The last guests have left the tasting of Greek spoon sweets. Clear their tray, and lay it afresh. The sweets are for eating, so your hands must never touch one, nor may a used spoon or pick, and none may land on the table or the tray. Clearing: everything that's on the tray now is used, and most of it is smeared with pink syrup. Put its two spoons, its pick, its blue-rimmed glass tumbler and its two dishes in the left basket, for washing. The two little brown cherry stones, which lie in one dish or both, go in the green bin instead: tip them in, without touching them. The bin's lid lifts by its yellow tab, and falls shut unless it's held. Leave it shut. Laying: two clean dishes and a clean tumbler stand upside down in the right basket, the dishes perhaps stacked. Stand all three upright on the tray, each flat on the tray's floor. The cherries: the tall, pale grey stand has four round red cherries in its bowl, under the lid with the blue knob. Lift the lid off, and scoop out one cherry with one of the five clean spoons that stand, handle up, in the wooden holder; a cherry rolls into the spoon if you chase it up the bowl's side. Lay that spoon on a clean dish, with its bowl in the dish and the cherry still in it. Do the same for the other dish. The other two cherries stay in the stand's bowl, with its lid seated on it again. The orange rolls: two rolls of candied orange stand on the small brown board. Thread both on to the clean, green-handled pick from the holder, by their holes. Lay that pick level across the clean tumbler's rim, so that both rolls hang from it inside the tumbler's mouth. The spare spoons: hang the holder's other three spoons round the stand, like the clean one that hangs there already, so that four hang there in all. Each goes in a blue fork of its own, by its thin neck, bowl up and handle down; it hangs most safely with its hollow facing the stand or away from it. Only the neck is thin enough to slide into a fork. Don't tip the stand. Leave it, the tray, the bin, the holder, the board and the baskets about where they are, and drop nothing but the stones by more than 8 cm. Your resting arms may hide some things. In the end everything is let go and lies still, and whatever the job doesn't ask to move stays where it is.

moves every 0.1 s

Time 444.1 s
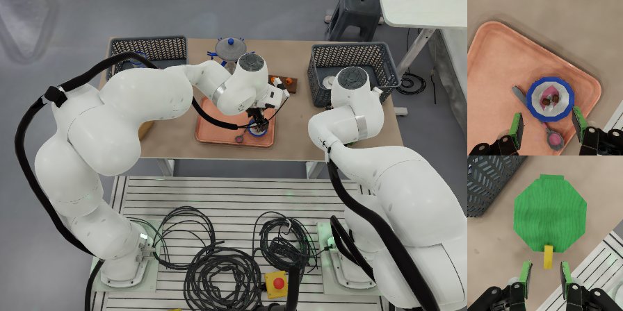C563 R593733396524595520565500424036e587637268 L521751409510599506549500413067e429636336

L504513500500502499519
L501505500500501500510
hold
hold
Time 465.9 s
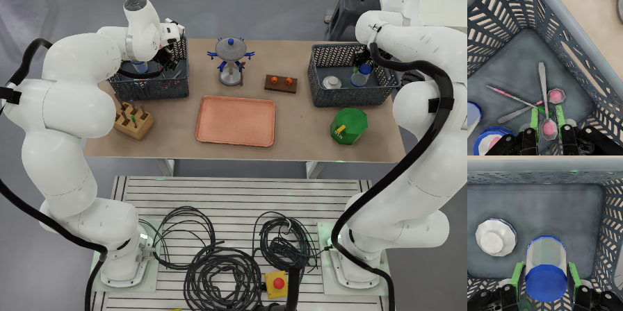C563 R623734461495600501600505502052e613635345 L437740467512598514586497450021e408636347

R466446490501502518490 L520446487495496484500
R459451487501502522490 L531453482492494475500
R451459485501502525490 L539464478491493469540
R448462484501502525490 L540469478492493469540
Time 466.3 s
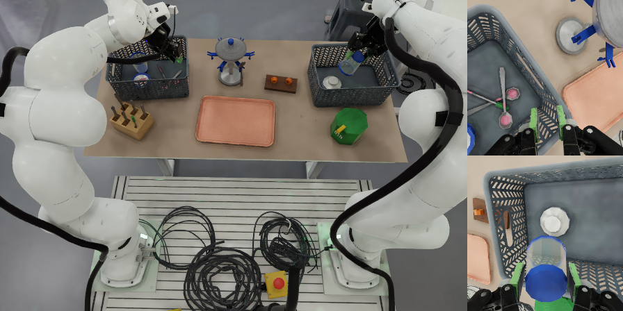C563 R605714456463593504593537499052e612631336 L451721460545589506583461461027e406633340

R443469483501502525490 L542473476492493468540
R442474482502502525490 L542474476492492468540
R439483481502502525490 L542475475492491469540
R438488480502503525490 L543475475492491469532
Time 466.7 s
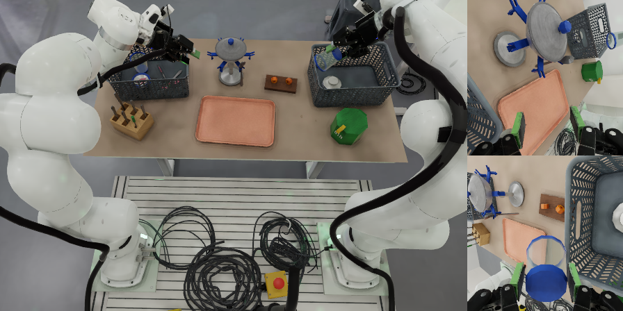C563 R580704449432573507573568498052e609628328 L469710450580560504560423478063e405631335

R436491480501503524490 L543476474492492469523
R436490482502503524490 L541475476492492469514
R437490482502503524490 L542476476492491470505
R438491482502503524490 L545476475492491470500
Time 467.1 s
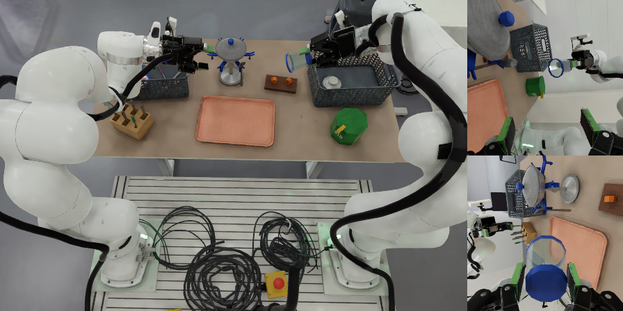C563 R553700442411545512545589497052e606627322 L487698440598520509521402495081e405629330

R437491482502503524490 L542484479494493477500
R436489482502503524490 L537489485496495484500
R442490483502503523490 L531494492498497493500
R446491484501503521490 L528498493499499497500
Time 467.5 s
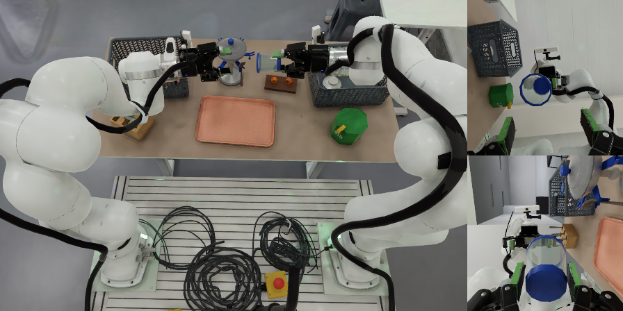C563 R528695435402513516513599499052e603627320 L502694434599501514501400501081e408629327

R461493489501502516490 L515501498
R471495493501501511490 L504501501
R489496498501500505490 L497502502
R497498499 L499502499
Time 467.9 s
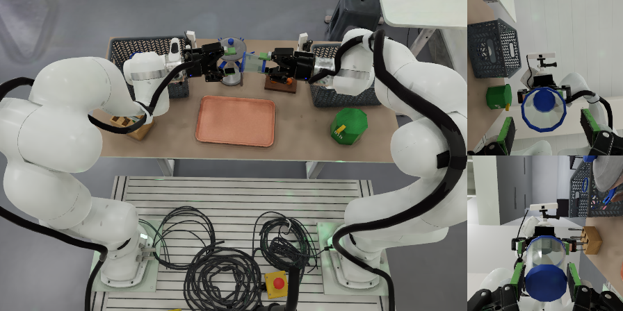C563 R518694432402499518499600500052e602627322 L504694434599500514500400501081e408629328

L500502498
L500502499
hold
hold
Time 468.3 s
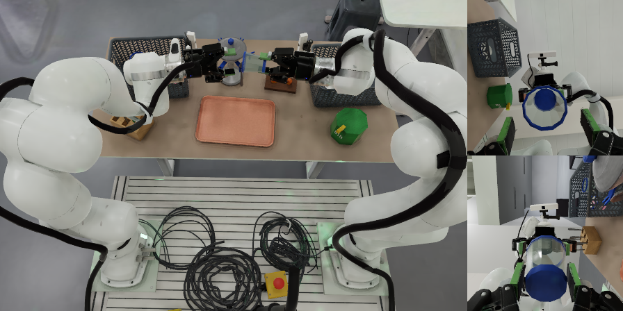C563 R518694432402500517500600500052e602627322 L504694434599501514500400501081e408629328

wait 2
L507501502
L514503504501500500500
L518503505
L517502503
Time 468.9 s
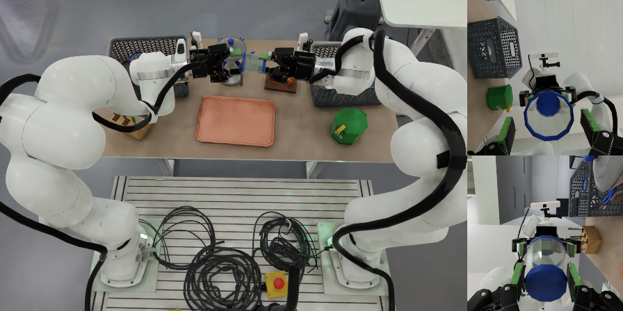C563 R518694432401500517500600500052e602627322 L509695434599501513501400500081e409630330

L513499500
L513499499
L508500501
L503500502
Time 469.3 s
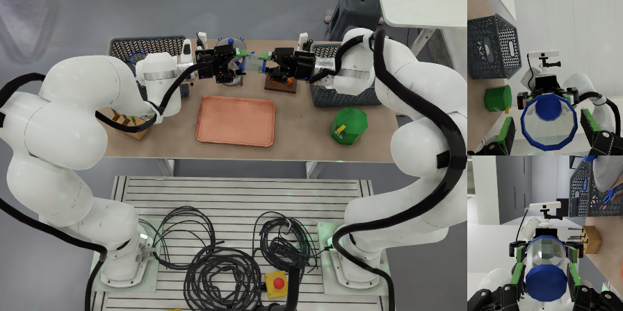C563 R518694432401500517500600500052e602627322 L513695434599501514501400500081e410630331

L500500502500499499460
L500500501500499499460
L501500500500499500460
L501499500500500500460
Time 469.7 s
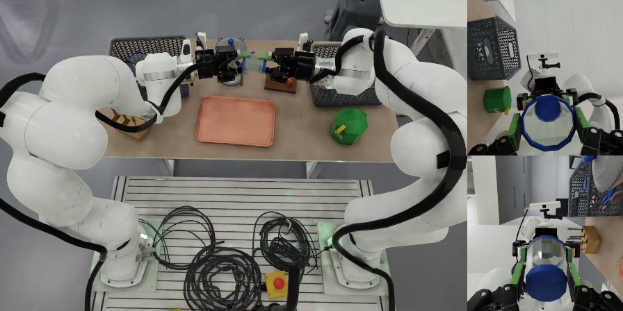C563 R519694432401500517500600500052e602627322 L513695434599500514500400500065e410630331

L501500500500500500460
L501500500500500500460
L501500500500500500460
R499500500500500501520
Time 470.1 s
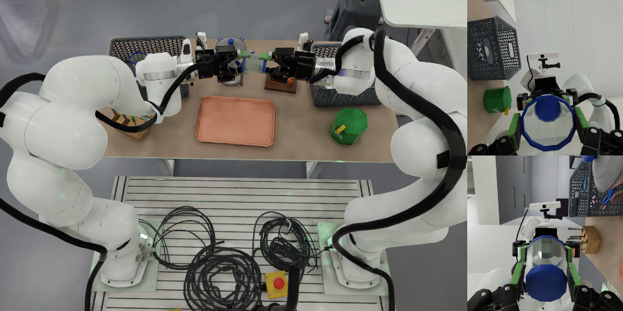C563 R519694432401500517500600500052e602627322 L513695434599500514500400500065e410630331

R499500500500500501520
R512500498500500500520 L487504501502501504490
R527503498500500498514 L473508504503502508490
R548512503499500489505 L464517503507504519490
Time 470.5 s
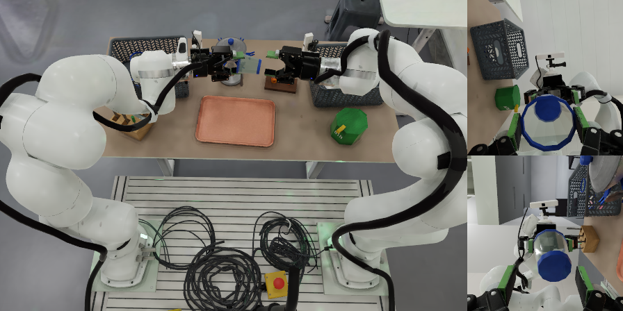C563 R525695432402502517502600500072e603627321 L507698435599509513510401496065e409630330

R555519509498498482500 L469525499510506527490
R556526519498497473500 L478529498511506532490
R553530523497496470500 L481528498510507532490
R553534526497497467500 L481531498510507532490
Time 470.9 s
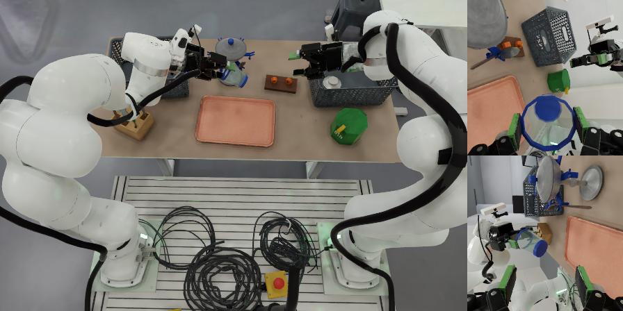C563 R548705439409539513540592498071e605627322 L497711435587549508550417476065e409629326

R554534525497497468500 L480530499511506532490
R556533526497497468500 L479530499511506532490
R556533525497497468500 L479530498511506532490
R556533526497497468500 L482523499509504526490
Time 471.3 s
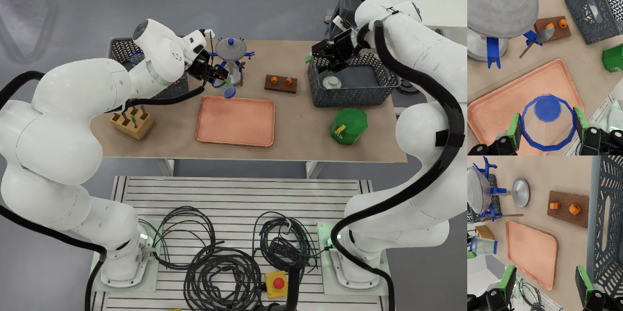C563 R571718449436576508577564497071e607629330 L490723435558580513577451459065e410629324

R556532525497497468500 L486518499507502519490
R556532526497497468500 L488515499505502516490
R557533526497497467500 L487516499505503517490
R548538521497498468483 L488517500505502516490
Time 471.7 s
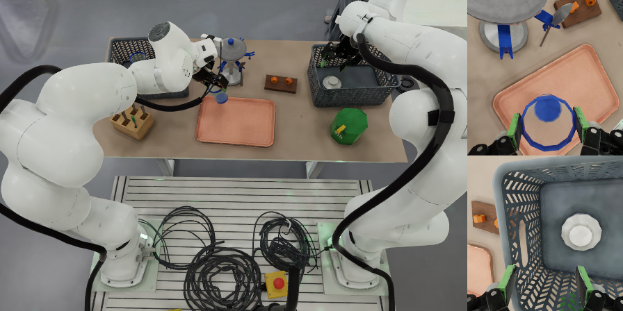C563 R591730457471596503596529499071e608633340 L486728434541590517583472452065e411629323

R539541518497498470483 L489519501506502515490
R520538509499498481485 L488520501506502514490
R509532504500499491495 L488519501505502514490
R505515499 L490523501504501511490
